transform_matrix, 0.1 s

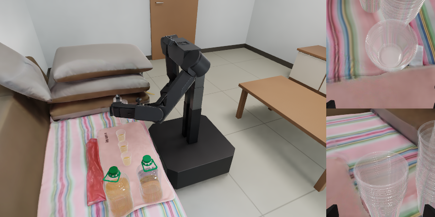R 467 -106 122, 87 -42 -25, -43 -90 0, 72. L 554 -61 164, -11 -64 -76, -98 18 -1, 79. Base. Camera 671 1168 1018, -28 -78 -56, -94 34 0
right matrix: 0.222 -0.432 0.874 0.467 -0.105 -0.902 -0.419 -0.106 0.969 0.001 -0.245 0.122; gripper: 0.072
left matrix: -0.137 -0.984 -0.111 0.554 -0.744 0.176 -0.644 -0.061 0.654 -0.005 -0.757 0.164; gripper: 0.079
base: 0.000 0.000 0.000

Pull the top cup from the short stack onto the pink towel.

right matrix: 0.221 -0.433 0.874 0.467 -0.106 -0.901 -0.420 -0.105 0.969 0.001 -0.245 0.122
left matrix: -0.261 -0.941 -0.217 0.553 -0.699 0.339 -0.629 -0.095 0.665 -0.013 -0.746 0.165; gripper: 0.080
base: 0.000 0.000 -0.001
